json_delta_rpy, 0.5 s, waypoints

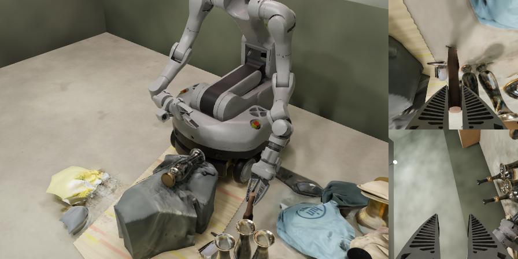R 506 146 534, 34 91 21, -20 29 -93, 70. L 472 452 231, 58 0 -81, 3 100 3, 27. Camera 1588 1107 1470, -62 -55 -56, -66 75 0

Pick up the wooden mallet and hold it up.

{"right": {"position": {"x": 0.8, "y": -0.1, "z": 0.4}, "rotation": {"roll": 0.0, "pitch": 0.0, "yaw": 0.1}}, "left": {"position": {"x": 16.6, "y": -6.7, "z": 2.0}, "rotation": {"roll": -0.5, "pitch": -1.2, "yaw": -2.0}, "grip": 0.14}}
